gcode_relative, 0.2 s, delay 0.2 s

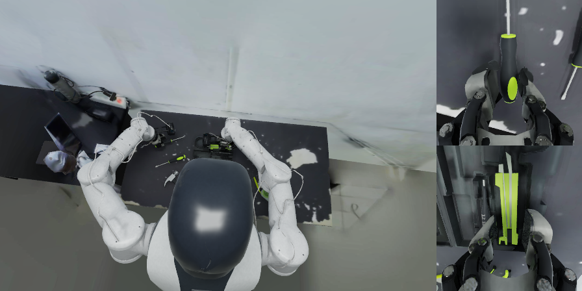R 494 -12 54, -1 25 -97, 100 5 0, 36. L 480 327 54, 10 -22 -97, -91 -41 0, 23. Camera 67 -24 1252, 33 2 -94, 8 -100 1

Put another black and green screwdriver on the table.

T1 G91 G1 X-1.1 Y-0.2 Z-4.3 A0.0 B0.0 C-0.5 S34.9
T2 G91 G1 X0.3 Y-0.1 Z-4.8 A0.0 B0.0 C0.0 S8.7
